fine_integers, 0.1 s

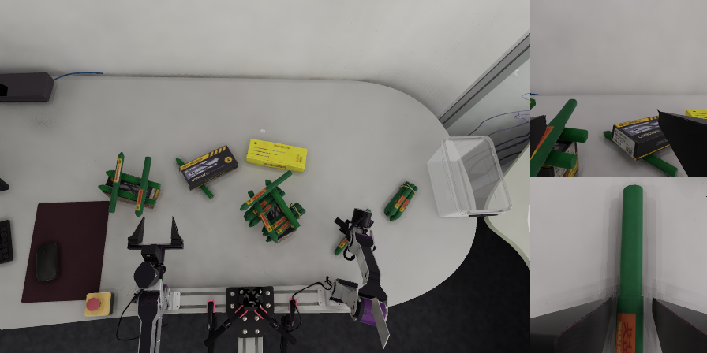R 230 -387 21, 30 -26 -92, -65 -76 0, 33. L 239 289 194, 100 -1 -3, -1 -100 1, 88. Camera -7 14 1301, 33 -6 -94, -2 -100 5
22980,-38739,2132,27615,-10149,5763,3262,23908,28903,19431,22492,41,21759,8840

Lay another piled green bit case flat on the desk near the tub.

23028,-38166,5544,27618,-10126,5911,3313,23908,28903,19432,22492,41,21759,8840
